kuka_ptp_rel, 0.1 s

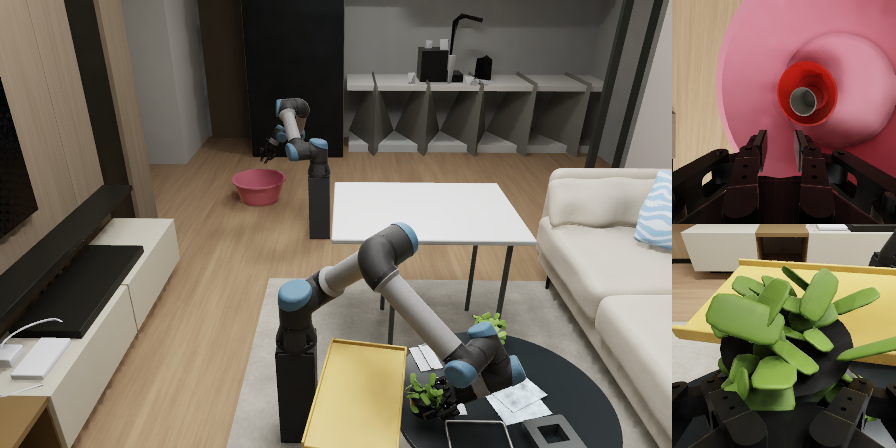R joints -220 -43 74 -67 -124 158, 414 -1198 -542, -87 0 -49, 0 100 0, 78. L joints -73 -28 74 -135 -59 -1, -468 1482 -734, -49 -17 -86, 82 25 -52, 26. Camera 172 -2320 619, -2 89 -45, 100 2 0

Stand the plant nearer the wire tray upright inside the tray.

R: GRIP(37.5)
L: GRIP(25.9)
